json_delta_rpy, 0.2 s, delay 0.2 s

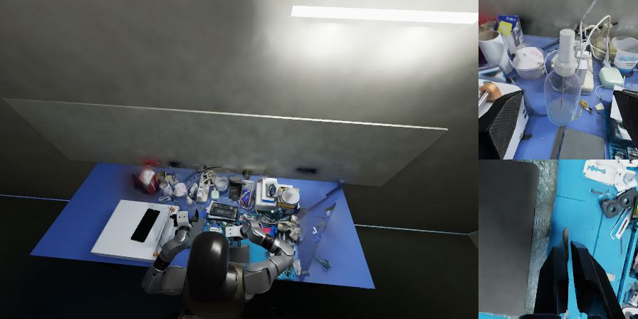R 202 -56 36, -7 48 -88, 99 12 -1, 5. L 310 177 146, 95 7 -32, 8 -100 0, 82. Camera -77 -67 1024, 64 -1 -77, 0 -100 2

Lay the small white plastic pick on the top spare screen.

{"right": {"position": {"x": -14.8, "y": -0.8, "z": -7.1}, "rotation": {"roll": 0.0, "pitch": 0.3, "yaw": 4.9}, "grip": 0.02}, "left": {"grip": 1.00}}
